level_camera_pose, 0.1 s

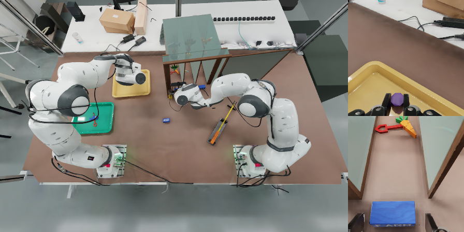R 18 1035 579, -7 78 62, 99 0 12, 80. L -385 917 684, -49 63 60, 76 -1 65, 17. Camera 1051, -1 95 32, 100 2 0
R504759395493578562599500512080 L404729421451563560576499565017

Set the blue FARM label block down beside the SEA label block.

R504758396493577563599500512079 L404729421450563560576499565000
